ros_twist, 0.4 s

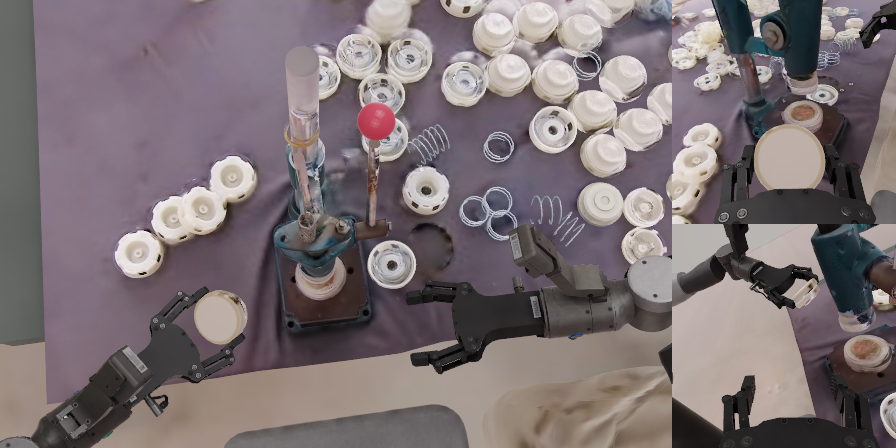R 307 -104 151, 4 98 -20, 91 -12 -39, 72. L 355 124 124, 52 -82 -25, -86 -51 -11, 63. Camera 224 2 1011, 25 -4 -97, -15 -99 0

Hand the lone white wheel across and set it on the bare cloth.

right_twist: {linear: {x: 0.171, y: -0.092, z: -0.128}, angular: {x: -0.58, y: -0.57, z: 0.02}}
right_gripper: {position: 0.072}
left_twist: {linear: {x: 0.026, y: 0.050, z: -0.072}, angular: {x: 0.56, y: 0.60, z: 0.21}}
left_gripper: {position: 0.050}
